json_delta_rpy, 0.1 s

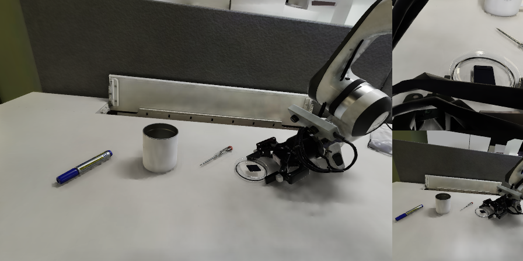R 497 17 9, -21 88 -43, 97 24 0, 83. Camera 100 223 311, 89 -8 -45, -4 -99 11

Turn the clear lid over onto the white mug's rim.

{"arm": {"position": {"x": -0.4, "y": 2.3, "z": 17.0}, "grip": 0.78}}
